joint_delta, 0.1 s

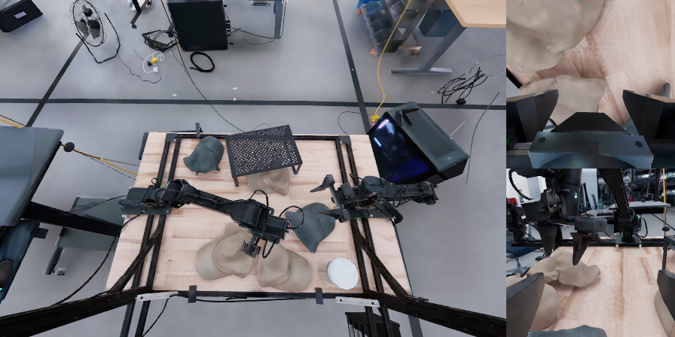R joints 4 -1 0 -1 -7 3, -40 -222 191, -20 98 0, 98 20 -5, 80. L joints -16 133 127 -73 7 7, -159 -10 128, -15 -17 -97, 91 -41 -7, 80. Camera -256 19 927, 43 1 -90, 1 -100 0

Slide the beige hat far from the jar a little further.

L496496497487491396500
